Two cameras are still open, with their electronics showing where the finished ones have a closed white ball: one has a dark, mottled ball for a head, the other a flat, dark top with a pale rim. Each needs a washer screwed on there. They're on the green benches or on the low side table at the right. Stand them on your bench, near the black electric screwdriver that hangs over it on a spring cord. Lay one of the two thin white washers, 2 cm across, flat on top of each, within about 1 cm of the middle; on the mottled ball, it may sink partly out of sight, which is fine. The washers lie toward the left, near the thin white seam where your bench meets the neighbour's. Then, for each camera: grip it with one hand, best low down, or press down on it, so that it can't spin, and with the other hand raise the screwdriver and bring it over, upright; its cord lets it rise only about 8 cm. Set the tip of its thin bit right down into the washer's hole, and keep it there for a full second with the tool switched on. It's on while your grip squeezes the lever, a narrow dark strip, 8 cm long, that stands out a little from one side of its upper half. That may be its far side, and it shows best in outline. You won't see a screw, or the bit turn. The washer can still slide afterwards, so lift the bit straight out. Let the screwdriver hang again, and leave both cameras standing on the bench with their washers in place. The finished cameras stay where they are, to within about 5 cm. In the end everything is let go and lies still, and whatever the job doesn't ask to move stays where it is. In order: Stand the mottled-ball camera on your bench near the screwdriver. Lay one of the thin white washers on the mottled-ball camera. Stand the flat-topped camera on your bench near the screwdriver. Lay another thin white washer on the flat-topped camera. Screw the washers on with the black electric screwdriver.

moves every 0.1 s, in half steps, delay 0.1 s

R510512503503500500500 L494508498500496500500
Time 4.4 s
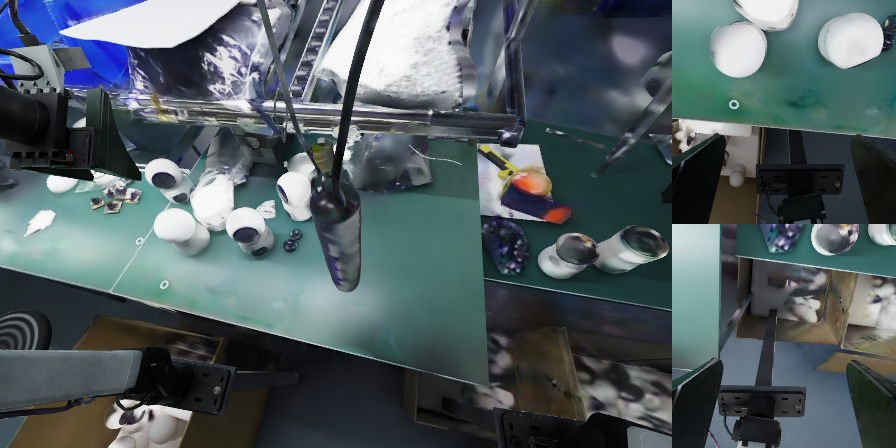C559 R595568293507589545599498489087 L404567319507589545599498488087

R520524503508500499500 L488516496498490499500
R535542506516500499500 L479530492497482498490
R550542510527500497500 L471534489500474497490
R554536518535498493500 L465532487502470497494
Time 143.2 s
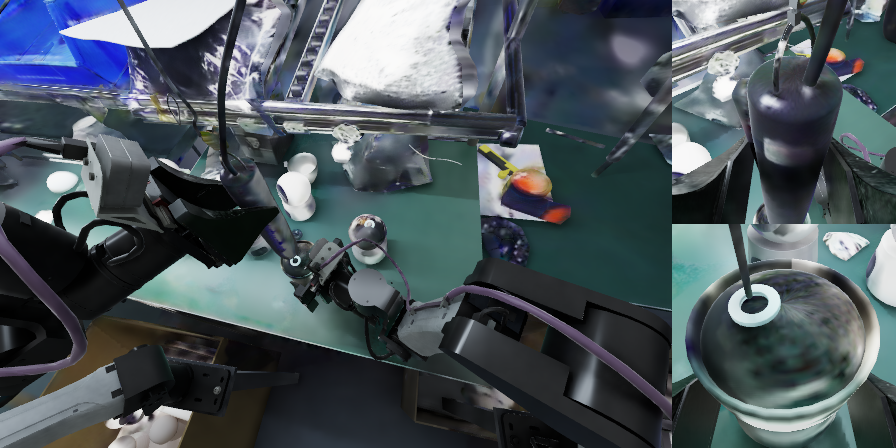C559 R465631303419510558558500582081 L468563299576499565565500424046

L505508506
L504504505
L504504505
L504504505
L504504505
L504504505
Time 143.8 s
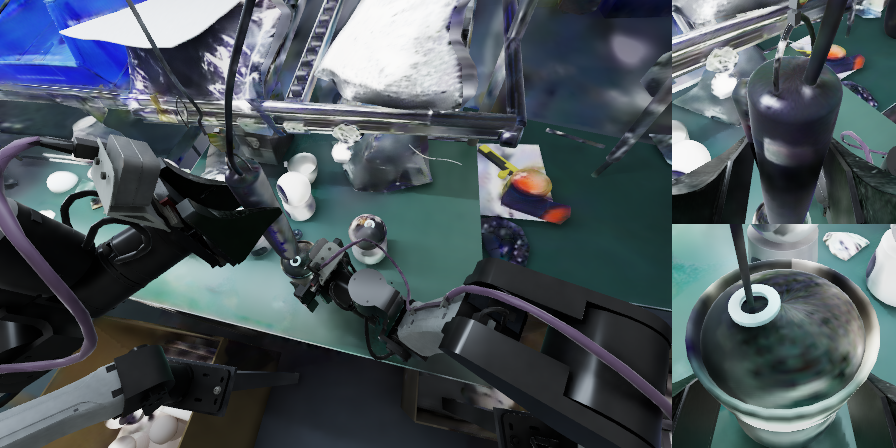C559 R465631303419510558558500582081 L469564300576500565565500424046

L502502504
hold
hold
hold
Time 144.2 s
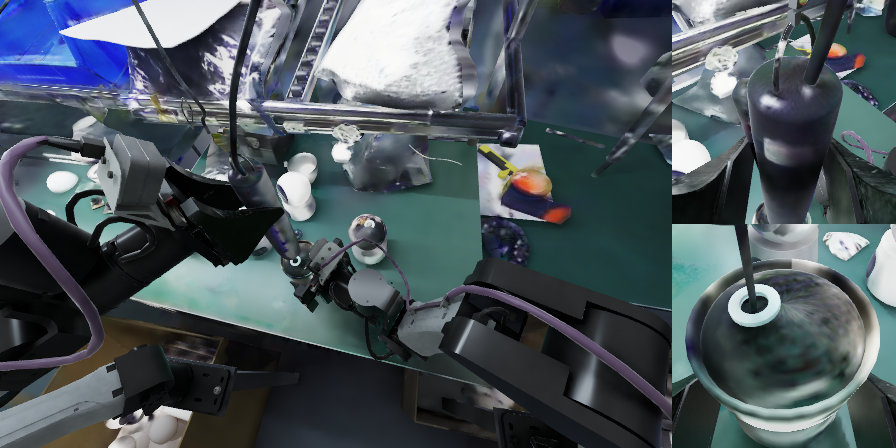C559 R465631303419510558558500582081 L469564300576501565565500424046

L499500504
L498500506
L500500507
L501500506
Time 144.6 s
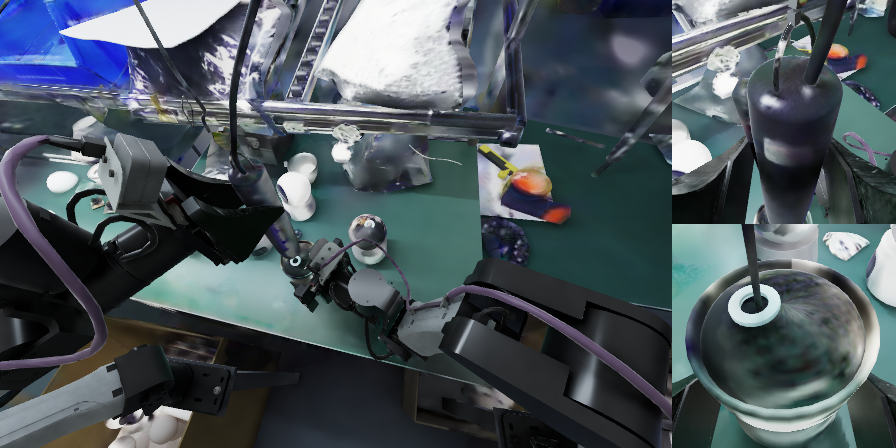C559 R465631303419510558558500582081 L469564301576501565565501424046

L502502507
L501500508500498500490
L500500510
L500502510
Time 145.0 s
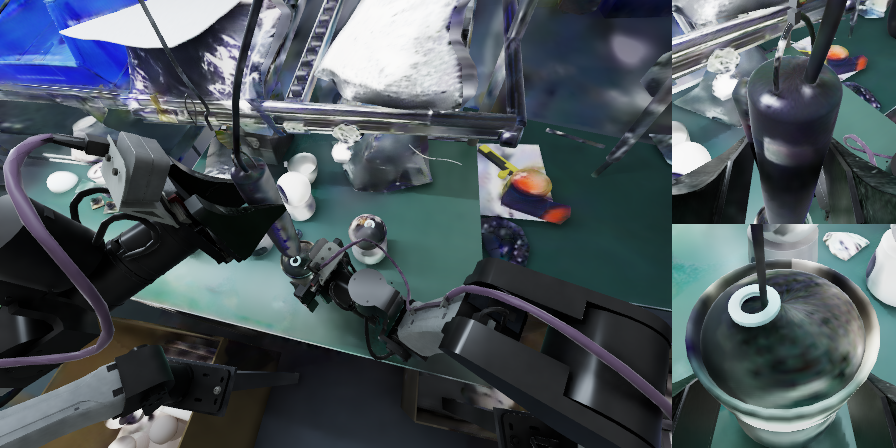C559 R465631303419510558558500582081 L470564301576500565565501424046

L500502510
L499502512
L499502512
L497502510
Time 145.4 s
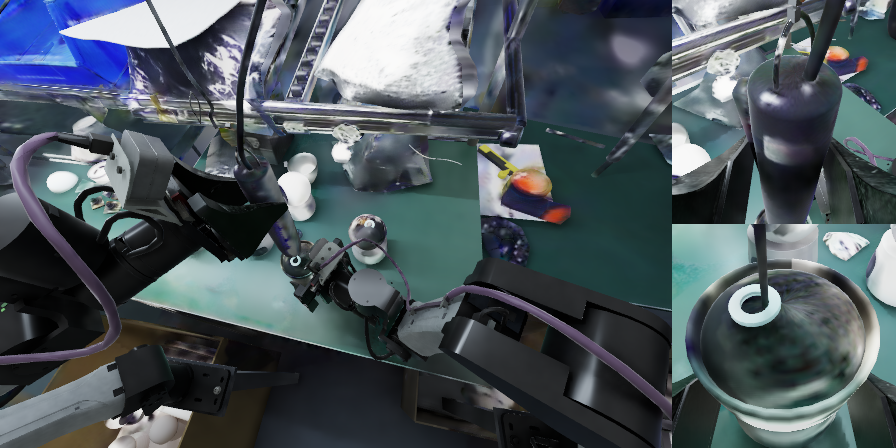C559 R465631303419510558558500582081 L470564302575500566566501425046

L497502508
L497502508
L497502508
L495502506
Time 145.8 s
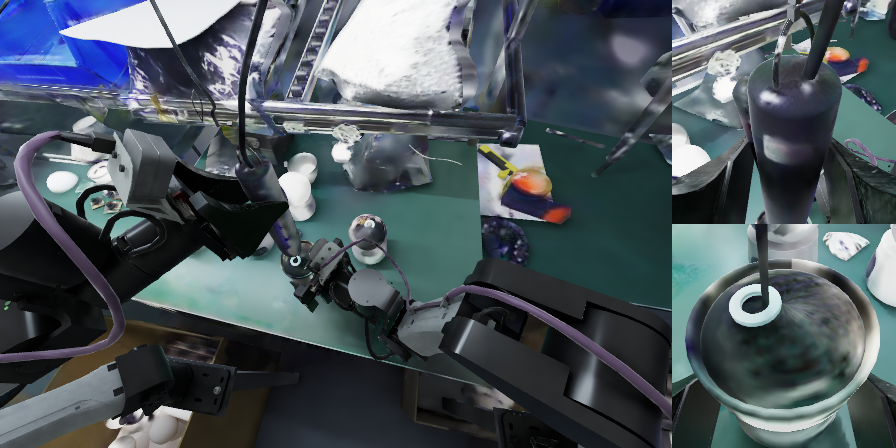C559 R465631303419510558558500582081 L470564303575500566566500425046

L498502503
hold
L502502497
L502502497
